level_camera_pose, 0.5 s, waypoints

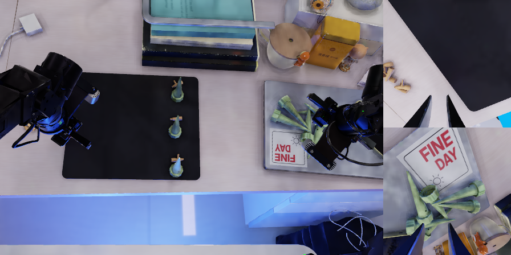R 367 747 329, -12 95 29, -81 -26 52, 27. L -189 782 308, -3 99 17, 83 12 -55, 17. Camera 849, 10 92 38, 99 -11 0
R592687332488595529419474552027 L453695327497599517583512445017

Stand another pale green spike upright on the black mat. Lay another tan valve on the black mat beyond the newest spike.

R597691333492597525409483538021 L441700329477595520590529469018
